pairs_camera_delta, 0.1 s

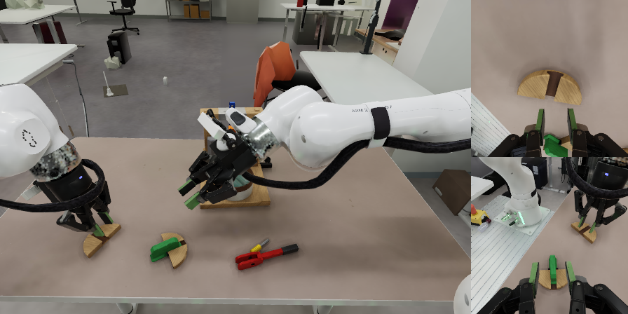R -101 84 547, -78 63 -4, -48 -54 69, 34. L -318 165 617, 26 82 50, 21 -56 81, 33. Camera 563, 3 -79 -61

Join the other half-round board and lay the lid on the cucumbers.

R: position x=+1 y=+0 z=+1 rotation rx=+0.1 ry=+0.0 rz=-0.1 | L: position x=-23 y=-3 z=+7 rotation rx=-0.2 ry=+6.5 rz=+1.3 grip=+1
